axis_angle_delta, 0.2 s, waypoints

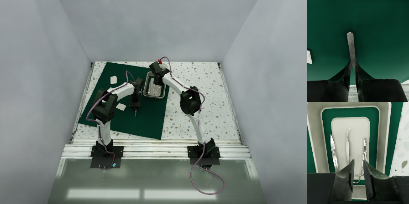R 499 -23 62, 57 -4 -82, -14 -99 -6, 19. L 295 143 23, 3 0 -100, -6 -100 0, 9. Camera -167 14 962, 49 0 -87, 1 -100 0

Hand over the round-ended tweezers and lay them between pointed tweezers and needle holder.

right position: -2.5 -1.1 3.6; rotation: 0.56 0.82 -0.09 12.7; gripper: 5.4
left position: 0.5 -1.4 4.1; rotation: -0.09 -0.88 -0.46 18.1; gripper: 0.0
